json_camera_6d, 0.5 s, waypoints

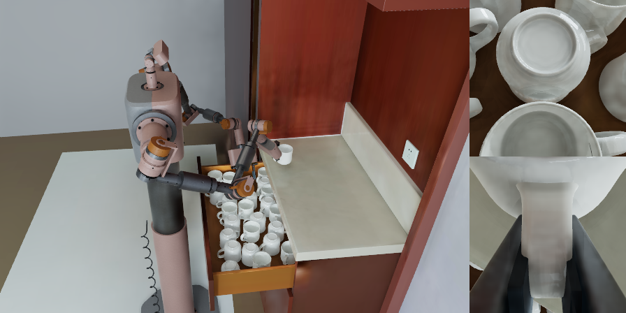R 201 7 2018, 43 48 76, 61 47 -64, 9. L 62 113 2132, 17 98 -2, -92 16 -35, 78. Camera 1440, 0 -83 -56
{"right": {"position": [0.201, 0.007, 2.018], "rotation": [0.667, -0.739, 0.093, 0.607, 0.467, -0.643], "gripper": 0.009}, "left": {"position": [0.062, 0.113, 2.132], "rotation": [0.343, -0.076, -0.936, -0.923, 0.157, -0.351], "gripper": 0.078}}

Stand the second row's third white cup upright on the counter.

{"right": {"position": [0.207, 0.012, 2.023], "rotation": [0.661, -0.744, 0.095, 0.608, 0.457, -0.650], "gripper": 0.000}, "left": {"position": [0.063, 0.113, 2.133], "rotation": [0.313, -0.070, -0.947, -0.933, 0.167, -0.320], "gripper": 0.078}}
